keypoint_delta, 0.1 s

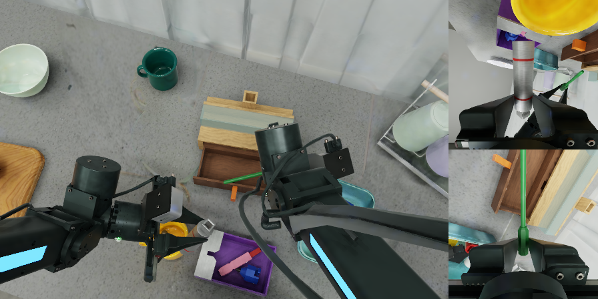R 117 653 240, 16 86 49, -26 -44 86, 16. L -38 620 117, 92 38 -5, -3 20 98, 28. Camera 780, 0 92 39, 100 0 0

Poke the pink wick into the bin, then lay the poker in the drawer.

R484523524489507482501525458 L477502490504475504506490558
